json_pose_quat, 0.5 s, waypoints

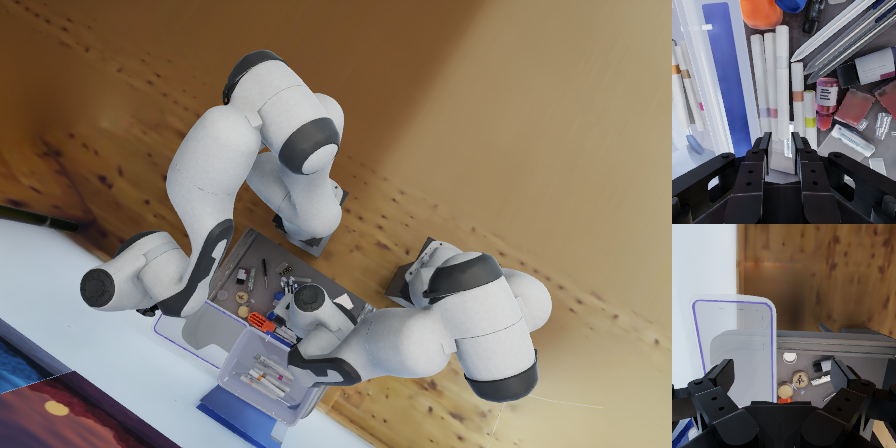R 347 -400 225, 0 0 -100, -100 1 0, 85. L 309 -36 77, 37 12 -92, -93 9 -36, 18. Camera 139 -35 1259, -14 -8 -99, -49 87 0
{"right": {"position": [0.347, -0.400, 0.225], "rotation": [0.001, -0.705, 0.710, 0.001], "gripper": 0.085}, "left": {"position": [0.309, -0.036, 0.077], "rotation": [0.179, -0.671, 0.715, -0.086], "gripper": 0.018}}

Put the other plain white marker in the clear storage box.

{"left": {"position": [0.309, -0.030, 0.074], "rotation": [0.178, -0.672, 0.714, -0.080]}}
